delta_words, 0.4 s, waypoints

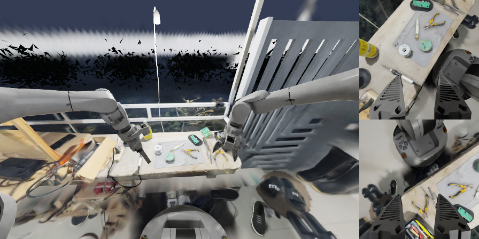R 278 534 411, 0 100 0, -86 0 51, 118. L -220 533 415, 17 98 12, 62 -1 -79, 119. Base. Camera 666, 0 54 84, 100 0 0

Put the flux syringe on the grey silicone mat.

done
